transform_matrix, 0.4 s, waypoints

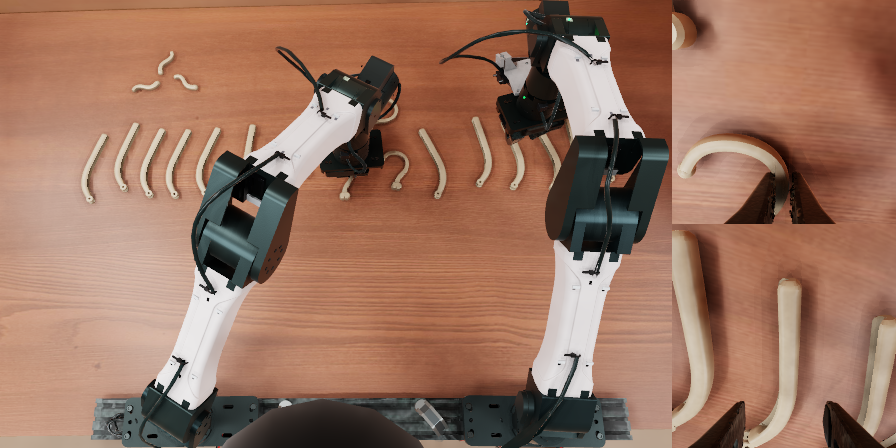R 459 -279 51, -7 -2 -100, 26 -97 0, 39. L 411 11 16, 0 0 -100, 7 -100 0, 8. Camera 13 11 930, 31 3 -95, 0 -100 -3
right matrix: 0.963 0.259 -0.071 0.459 0.258 -0.966 -0.021 -0.279 -0.074 0.002 -0.997 0.051; gripper: 0.039
left matrix: 0.997 0.071 0.001 0.411 0.071 -0.997 0.003 0.011 0.001 -0.002 -1.000 0.016; gripper: 0.008

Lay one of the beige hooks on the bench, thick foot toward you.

right matrix: 0.963 0.257 -0.081 0.457 0.256 -0.966 -0.019 -0.280 -0.084 -0.002 -0.996 0.033
left matrix: 0.998 0.046 0.051 0.414 0.048 -0.998 -0.028 0.002 0.050 0.030 -0.998 0.065; gripper: 0.000
